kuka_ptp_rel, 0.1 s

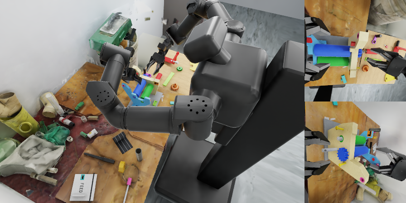R joints 87 -122 -28 -79 -53 -51 25, 388 -235 137, 15 85 -50, 98 -5 21, 41. L joints -83 17 -83 -91 58 74 -35, 407 -59 208, -17 -35 -92, -97 -11 22, 70. Camera -1 540 1028, 25 -52 -82, -90 -44 0

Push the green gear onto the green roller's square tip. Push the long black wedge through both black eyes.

R: PTP_REL {A1 -2.42, A2 2.37, A3 1.45, A4 -3.30, A5 0.28, A6 2.73, A7 -1.03}
R: GRIP(69.9)
L: PTP_REL {A1 0.96, A2 2.07, A3 3.41, A4 -1.71, A5 2.10, A6 0.94, A7 2.99}
L: GRIP(70.2)
